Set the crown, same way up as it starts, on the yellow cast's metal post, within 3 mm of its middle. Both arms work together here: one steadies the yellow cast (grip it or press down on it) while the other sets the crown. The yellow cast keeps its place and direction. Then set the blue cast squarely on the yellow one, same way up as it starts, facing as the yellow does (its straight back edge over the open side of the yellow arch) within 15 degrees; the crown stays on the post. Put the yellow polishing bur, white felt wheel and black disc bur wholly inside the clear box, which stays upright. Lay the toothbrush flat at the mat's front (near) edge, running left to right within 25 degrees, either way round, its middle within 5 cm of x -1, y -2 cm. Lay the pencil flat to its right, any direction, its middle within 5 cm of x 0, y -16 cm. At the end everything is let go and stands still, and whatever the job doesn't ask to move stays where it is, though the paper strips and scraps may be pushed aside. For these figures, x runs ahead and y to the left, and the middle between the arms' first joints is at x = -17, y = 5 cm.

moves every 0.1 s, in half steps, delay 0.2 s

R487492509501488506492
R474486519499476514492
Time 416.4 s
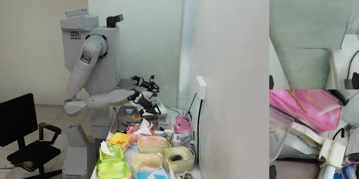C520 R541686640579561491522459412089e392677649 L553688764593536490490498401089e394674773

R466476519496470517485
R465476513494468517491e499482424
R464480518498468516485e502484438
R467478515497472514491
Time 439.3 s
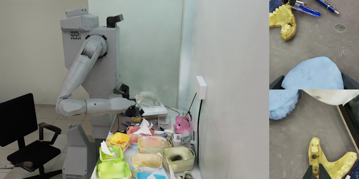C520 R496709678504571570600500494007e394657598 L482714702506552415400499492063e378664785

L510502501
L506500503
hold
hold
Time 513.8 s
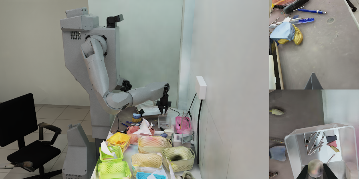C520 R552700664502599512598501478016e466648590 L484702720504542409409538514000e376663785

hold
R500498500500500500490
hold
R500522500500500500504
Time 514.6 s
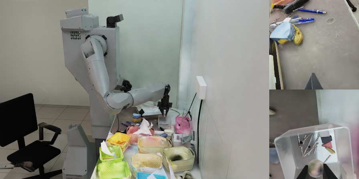C520 R554703663503599511598500478016e466649592 L484702720504542409409538514000e376663785

R492530505500500502504e484526520
R494526503e484526522
R497522506
R494516505502498502490
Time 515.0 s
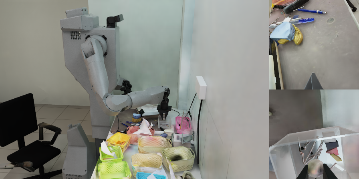C520 R553708663502599511598500478016e464652594 L484702720504542409409538514000e376663785

R496516500
R498518500500500500504
R496520502
R496514502500500500490e486520517
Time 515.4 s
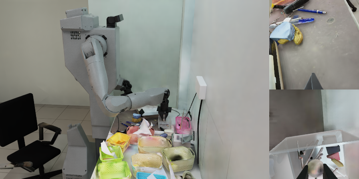C520 R553711663502599511598500479016e463655596 L484702720504542409409538514000e376663785

R496508502500500500514e487518515
R494508505500500500513
R492508505500500502510
R496504502
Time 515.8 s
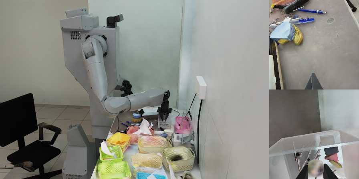C520 R554713663503599511598500478022e461657598 L484702720504542409409538514000e376663785

R496504502
R496502502
R496502502
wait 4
R500472500
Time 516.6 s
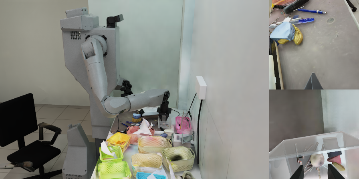C520 R553713663502599511598500478027e461657598 L484702720504542409409538514000e376663785

R500444498
R496430498500490498500
R499432492497480494500
R491456487493470493500
R481478492491464493500
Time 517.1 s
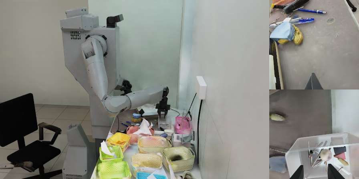C520 R550705666500599512598502483027e463655596 L484702720504542409409538514000e376663785

R474492497491462495496
R471494495494462497500
R477490494493464495495
R481490492491464493500
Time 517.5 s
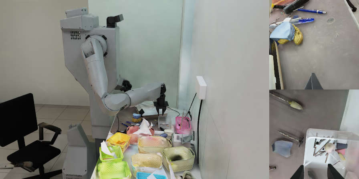C520 R546702666502600508600498508025e463650591 L484702720504542409409538514000e376663785

R481492494491462493500e507464469
R480496496491462495500e509462469
R485492493491464495495
R493490493493464493495
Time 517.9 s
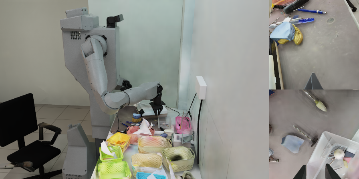C520 R539702666503600504593496535022e462646587 L484702720504542409409538514000e376663785

R494496497493462491495
R486504499493462493500
R490508499491464495500
R494506499491464495500e511480489
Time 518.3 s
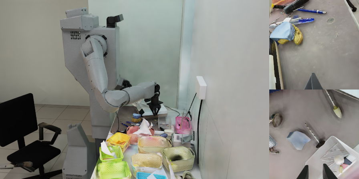C520 R536702666507600500581494559016e463642583 L484702720504542409409538514000e376663785

R504508500491462493500e515480490
R510508499491462493500
R514510499493468493500
R514510501495472494500
